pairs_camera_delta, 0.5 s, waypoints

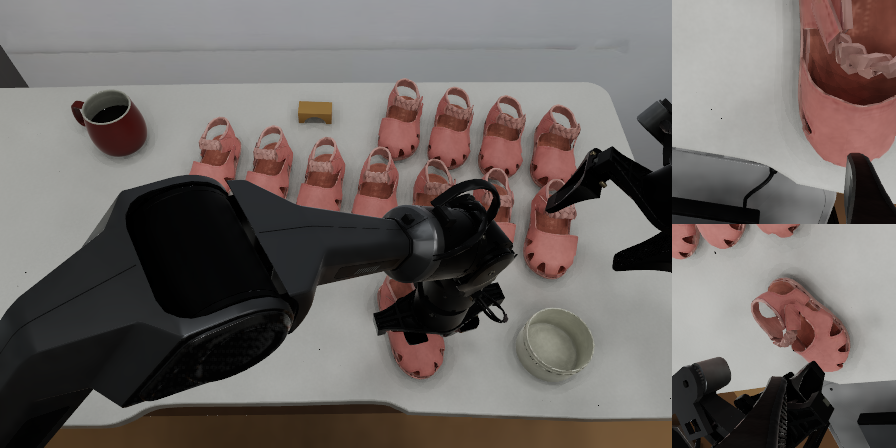R 273 7 564, -47 37 80, 77 61 17, 96. L 115 128 646, 2 51 86, 97 -22 10, 33. Camera 712, 0 -52 -86

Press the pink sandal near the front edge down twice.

R: position x=+0 y=+0 z=+0 grip=+1 | L: position x=-33 y=-23 z=-67 rotation rx=-0.9 ry=-1.2 rz=+0.5 grip=+60
